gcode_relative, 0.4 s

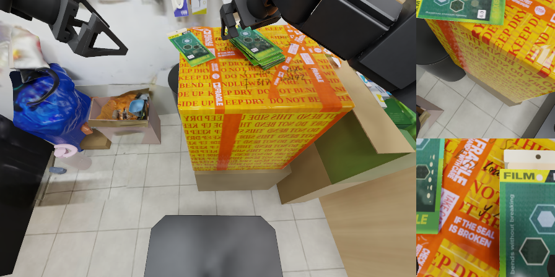R 697 -54 79, 49 29 -82, 52 -85 1, 94. L 569 227 131, 40 -53 -74, -80 -59 -1, 99. Base. Camera 219 26 327, 50 0 -87, 1 -100 0

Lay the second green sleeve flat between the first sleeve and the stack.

T1 G91 G1 X-13.5 Y-51.3 Z1.7 A0.8 B-0.2 C-0.2 S97.3
